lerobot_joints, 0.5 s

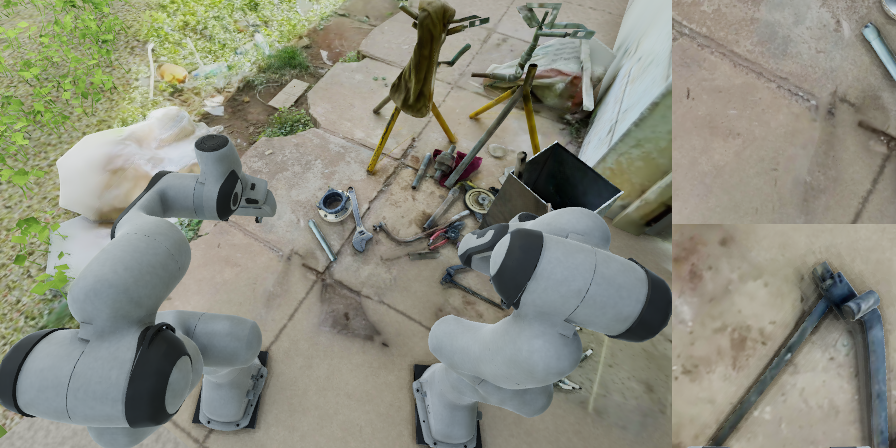R joints -32 -8 10 -166 2 159 -80, 322 -438 139, 1 -1 -100, 98 20 0, 37. L joints -1 -38 0 -158 -1 120 44, 333 299 324, 1 -1 -100, 2 -100 1, 78. Camera -196 8 1134, 55 3 -83, 8 -100 1
{"right_j1.pos": -31.7, "right_j2.pos": -7.6, "right_j3.pos": 10.0, "right_j4.pos": -165.8, "right_j5.pos": 2.2, "right_j6.pos": 158.8, "right_j7.pos": -80.2, "right_grip.pos": 47, "left_j1.pos": -0.5, "left_j2.pos": -38.2, "left_j3.pos": 0.0, "left_j4.pos": -157.7, "left_j5.pos": -0.9, "left_j6.pos": 119.9, "left_j7.pos": 44.0, "left_grip.pos": 100}

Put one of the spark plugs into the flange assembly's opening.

{"right_j1.pos": -36.1, "right_j2.pos": -7.4, "right_j3.pos": 0.3, "right_j4.pos": -165.4, "right_j5.pos": 0.1, "right_j6.pos": 157.9, "right_j7.pos": -99.8, "right_grip.pos": 44, "left_j1.pos": -0.5, "left_j2.pos": -38.2, "left_j3.pos": 0.0, "left_j4.pos": -157.7, "left_j5.pos": -0.9, "left_j6.pos": 119.9, "left_j7.pos": 44.0, "left_grip.pos": 100}
